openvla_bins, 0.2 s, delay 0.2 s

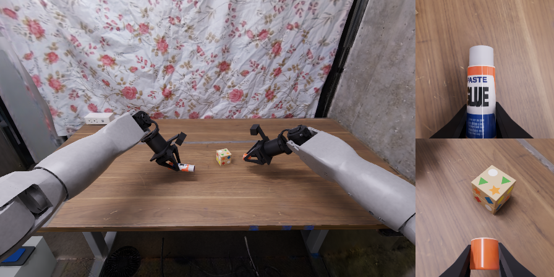R 157 71 799, -70 34 63, 46 -46 76, 26. L -113 103 762, 57 75 34, -18 51 -84, 26. Base. Camera 549, 0 -85 -52

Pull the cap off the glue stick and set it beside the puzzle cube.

140 126 147 130 138 134 0 125 127 135 130 127 126 0 128 128 128
